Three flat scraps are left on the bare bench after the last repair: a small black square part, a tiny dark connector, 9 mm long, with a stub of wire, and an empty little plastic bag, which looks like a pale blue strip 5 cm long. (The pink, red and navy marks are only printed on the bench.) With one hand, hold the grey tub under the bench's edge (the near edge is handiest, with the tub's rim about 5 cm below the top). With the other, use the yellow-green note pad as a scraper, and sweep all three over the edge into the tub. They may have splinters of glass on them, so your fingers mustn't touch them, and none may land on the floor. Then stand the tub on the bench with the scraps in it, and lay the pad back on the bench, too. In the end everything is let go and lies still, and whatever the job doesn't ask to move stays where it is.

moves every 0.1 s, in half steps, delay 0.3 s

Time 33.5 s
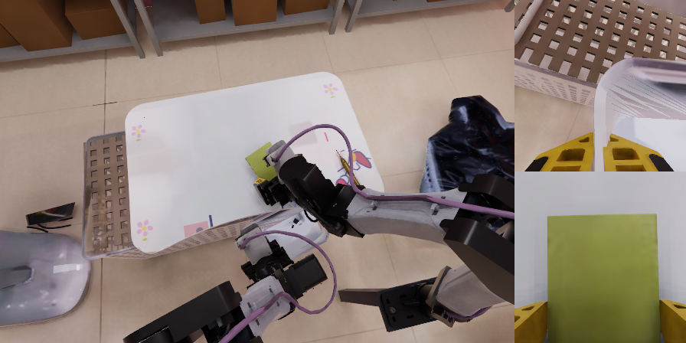C569 R511672315454566560579500561073 L501694279476571566585483550002

R543508450
R542508452
R542508454
R540508454
R532502467
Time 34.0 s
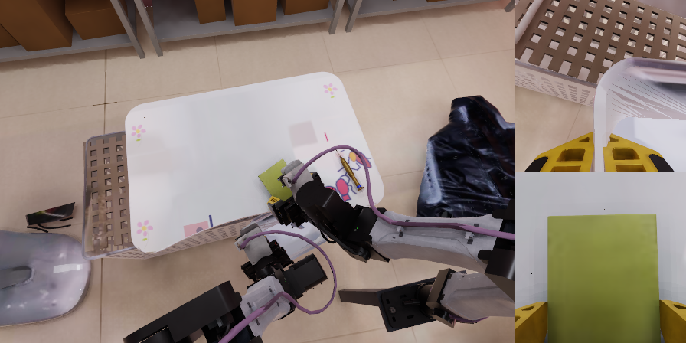C569 R518672305454566559579500561073 L501694279476571566585483550002

R524494478
R516480488
R511466496
R512442514495500495490
R513424533491500492490
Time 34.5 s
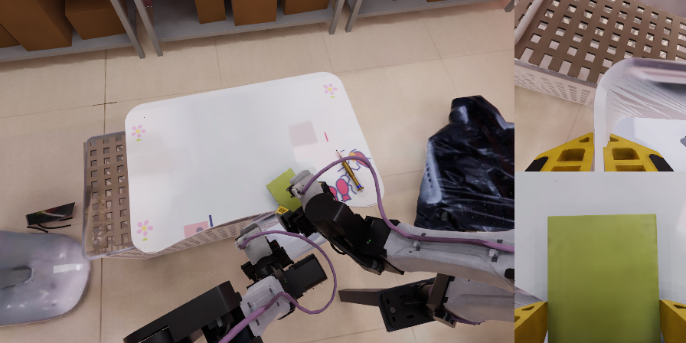C569 R522672300455568558579500561073 L501694279476571566585483550002

R524422549482498485490
R538438551473494477490
R542470529470490473490
R539494506472486475490
R528520480475486478490
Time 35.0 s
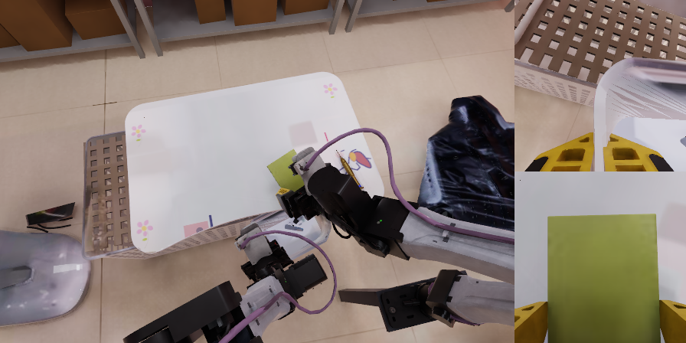C569 R523656311459570558582501557073 L501694279476571566585483550002

R521528473480486485490
R512522476487488490490
R507510485495492495490
R504504488496494497490
R502502490498494500490
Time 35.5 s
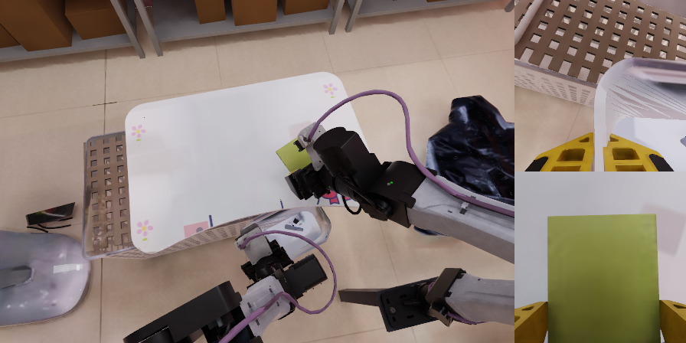C569 R527655313465580549581500559073 L501694279476571566585483550002

R501502492
R501500494
R503500496
R505500497
R504500499
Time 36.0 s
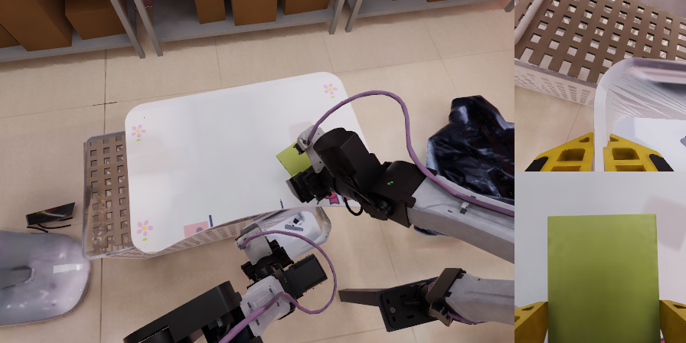C569 R527655312465581547579499561073 L501694279476571566585483550002

R504498499
hold
hold
hold
hold
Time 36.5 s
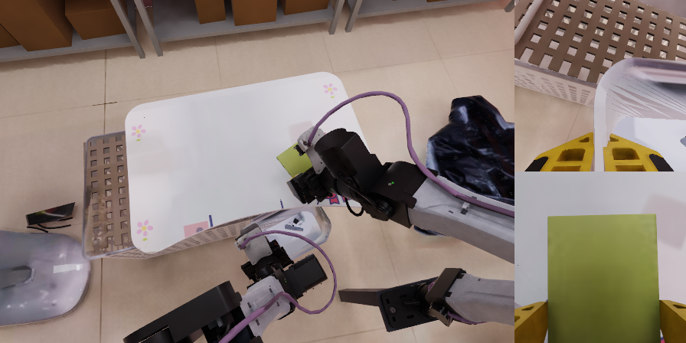C569 R528655312464581547579499561073 L501694279476571566585483550002

hold
L494508477500506500499
L489516456500510500499
L481508430500518502499
L483490418500520500499
L490472427503518492499
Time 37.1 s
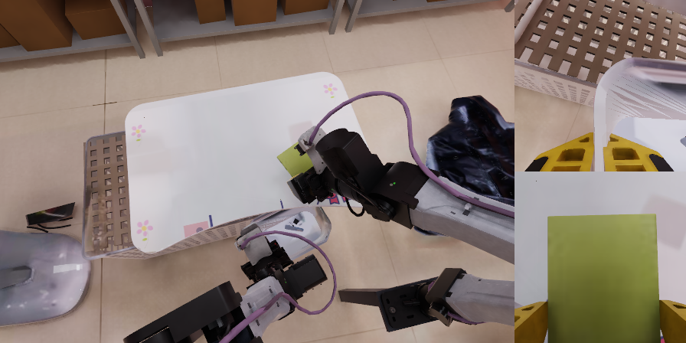C569 R528655312464581547579499561073 L500696276477571566586484548002

L503436458504510487499
L505416483504502488499
L503400496503498492499
L494422497
R500496502498500498490 L486424500
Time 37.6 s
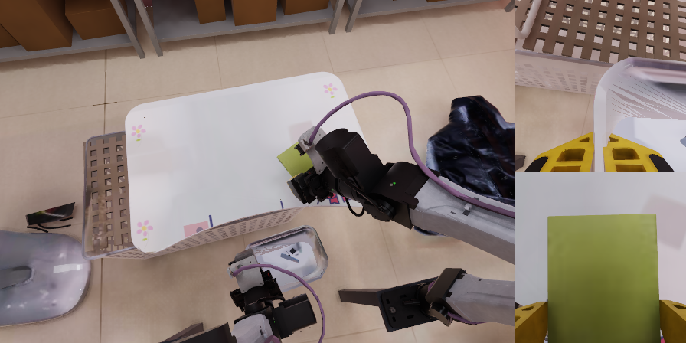C569 R528655312464581547579499561073 L498691263485572568592485537002

R501492504496500497490 L480420501
R501486506494500497490 L479406503
R499484506 L487418504
R497482508496498497490 L470436523
R499484504495498495490 L451452541497498506499
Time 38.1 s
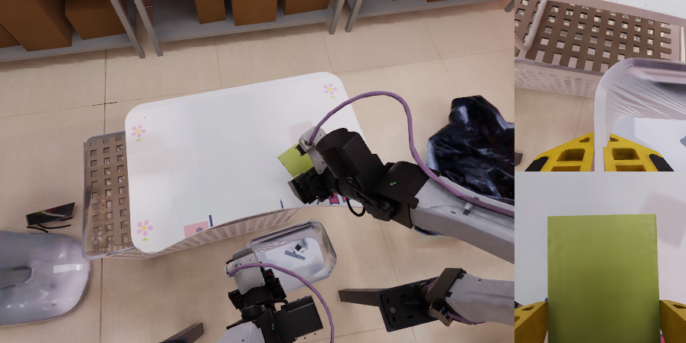C569 R529655312465582546580499561073 L498676264486571569591482537002

R499482506493498493490 L438452557497498506499
R499486506495498495490 L453464539
R498496502495498495490 L457480538495506503499
R500508498495498495490 L458496544494508501499
R498508500497498495490 L450498557494506499499
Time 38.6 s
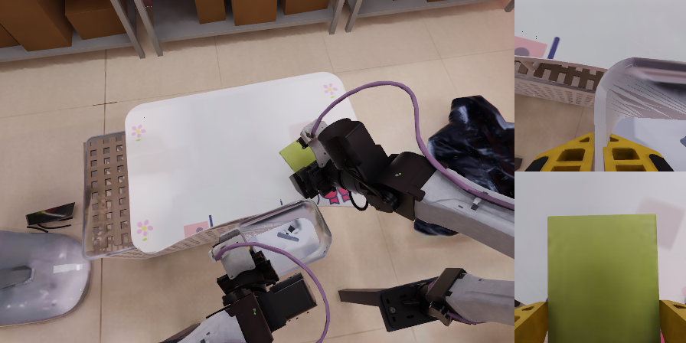C569 R529650314466582546580500560073 L490664273482570569588481543002

R496506501 L468494549497506495499
R496504501 L477488551497510491499
R496502501 L477488555497510491499
R496498501 L467488566497508491499
R498498502 L475488553499508492499
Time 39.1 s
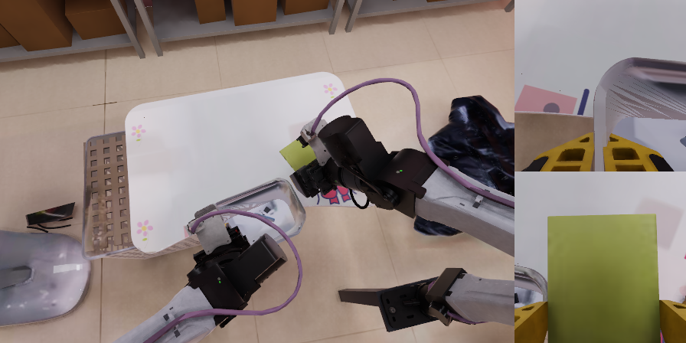C569 R529652313467583544579499561073 L479664282477571566589487545002

R498500500 L481486554502510490499
L482484562502512490499
L474484573502510488499
L483482566504508488499
R501528504496500497490 L491488569506510489499
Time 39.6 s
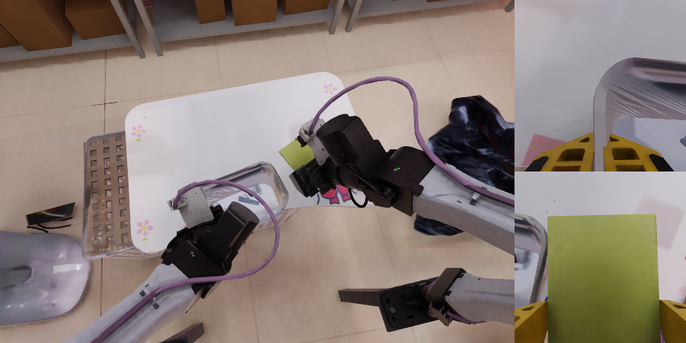C569 R529651313467584544579499561073 L469664292475573564588489547002

R505558509493500495490 L490492573506512489499
R504572511491500494490 L485496577506510489499
R506580511493500495490 L494500560506510489499
R505570507 L512504538508512491499
R501560506500500500490 L521508522506512491499
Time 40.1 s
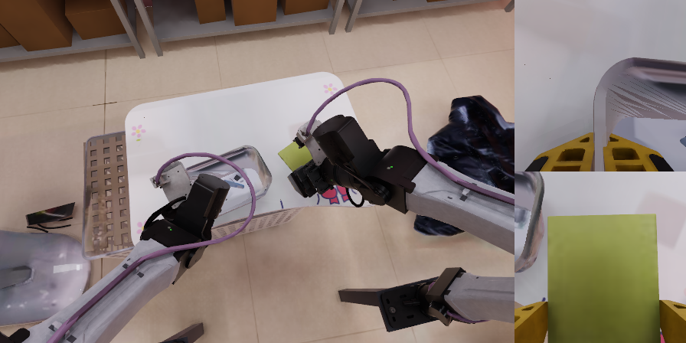C569 R529657314470586541579499561073 L460665303475575561586489549002

R501550506 L520510515505510493499
R501540508502500502490 L518512511503510492499
R503530507 L517512507503510494499
R503526505 L514510502501508494499
R504524501 L512508500501508494499
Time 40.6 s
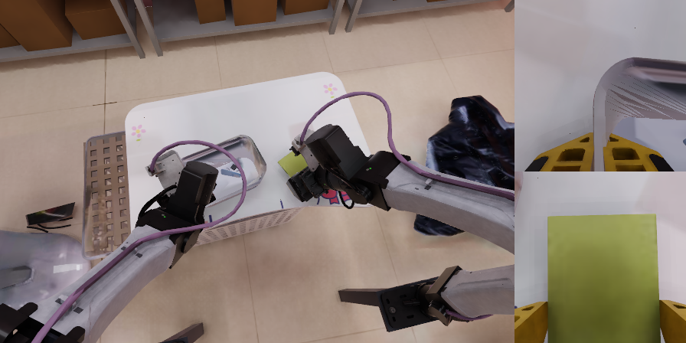C569 R530669315472588538579499561073 L459666308476573564587486548002

R504528499 L510508500499508496499
R507530497 L512508498499508496499
R507530497 L512508500499508496499
R507528497 L511508498499506496499
R506520499 L508506499499504496499
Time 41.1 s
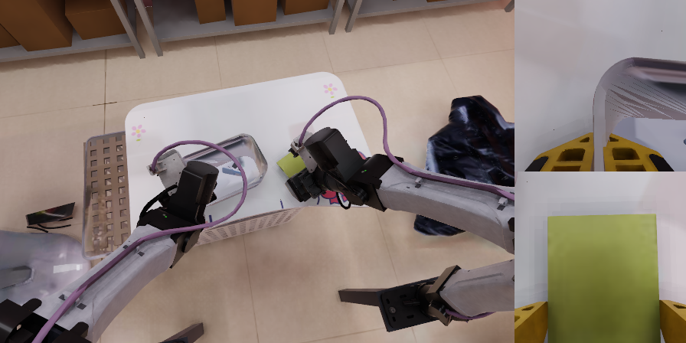C569 R529672316471587539579499562073 L460667309477573565587485547002

R506514499 L504504499
R507512497 L502504498
R509512497 L502504498
R509512495 L500504498
R509510495 L500504498
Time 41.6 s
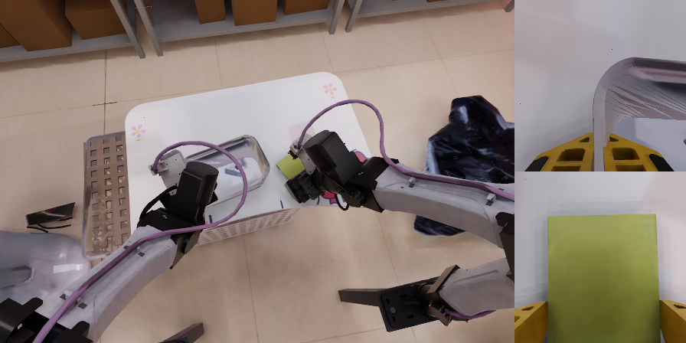C569 R529674316471587539579499562073 L461667309480573565588484545002

R505506497
hold
hold
hold
hold
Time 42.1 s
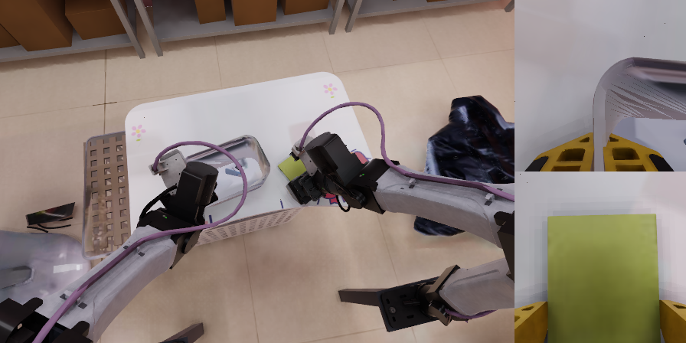C569 R530676315471587539579499561073 L461667309481573565588484544002

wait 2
R500500500498502500517 L498502498500500500535
R500500500498500500517 L498502498500500500535
R500500500498500500516 L498498500500500500523
L499486508
L500484510
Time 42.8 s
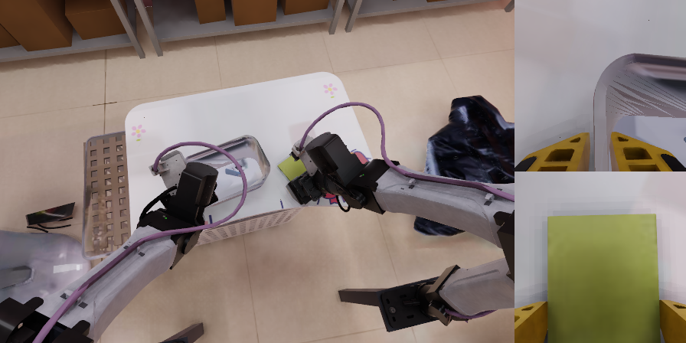C569 R530676315471587539579499561088 L461669307481575563588484544035

L498484510
L498484510
R498482500 L501464504
R498466502 L502446498
R506436499 L494412485
R515408494 L486384471
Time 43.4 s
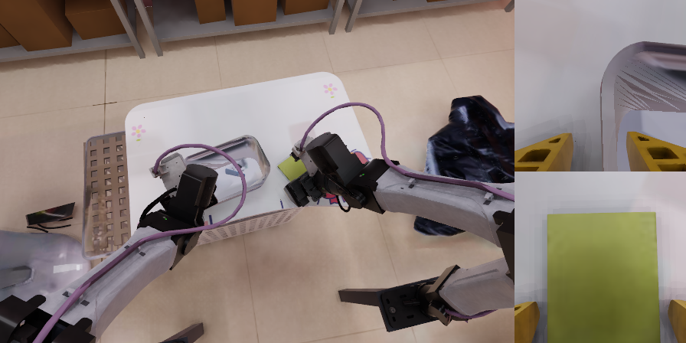C569 R530676315471588538579499561089 L461669307481575563588485544035

R530388491 L465380456
R539384486 L446390445
R539414482 L442428446493500507500
R534440477 L455456452489504508500
R522470479497498495500 L481484468489506506500
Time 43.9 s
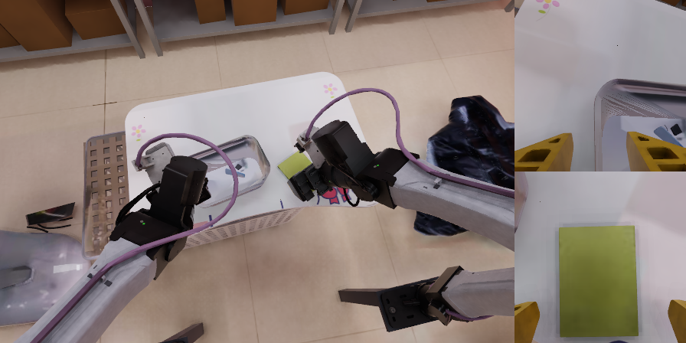C569 R533661316470587540580500561089 L457647305482571568587479545035

R512484486 L493496479491508505500
R505486493 L502498488493506503500
R503482496 L503494494498506502500
R500480500 L502490498
R498480502506498503500 L504488501
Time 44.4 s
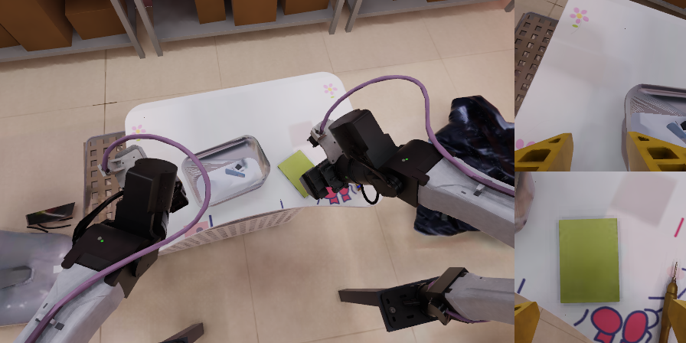C569 R537656313473589537580499561089 L451643299480574564587483547035

R498482502506500503500 L502488500
R498486502 L502490500
R498492502 L500496500
hold
hold
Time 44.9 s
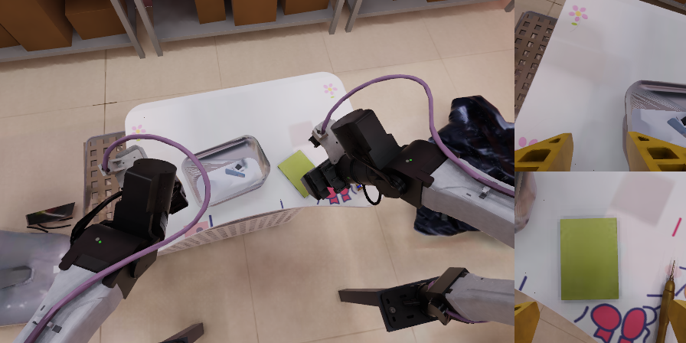C569 R537654313471588538579499561089 L452642299481574565588484545035

hold
hold
hold
hold
hold
